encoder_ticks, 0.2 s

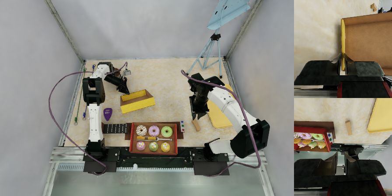R joints 22 76 71 -83 0 22, 168 -222 173, -1 1 -100, 0 -100 -1, 22. L joints -1 144 119 -83 56 65, 407 177 39, -19 -82 -54, -76 -23 61, 10. Camera -162 0 960, 50 4 -87, 1 -100 -4
2302,2917,2850,1099,2050,2300,22,2033,3689,3405,1106,2680,2784,10

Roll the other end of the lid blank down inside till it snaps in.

2305,2929,2845,1112,2056,2301,23,2034,3684,3405,1094,2688,2780,0
